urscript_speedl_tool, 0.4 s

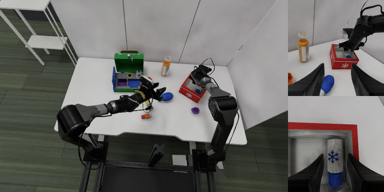R 395 862 560, 42 87 26, 77 -18 -61, 40. L 102 710 440, 75 28 60, 66 -24 -71, 45. Camera 961, 2 88 48, 100 -2 0

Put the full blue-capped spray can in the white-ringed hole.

speedl(in_tool([-0.001, -0.001, 0.071, 0.00, 0.00, -0.01]), a=5) # right
rq_move(150) # right
speedl(in_tool([0.000, 0.000, 0.000, 0.00, 0.00, 0.00]), a=5) # left
rq_move(137) # left
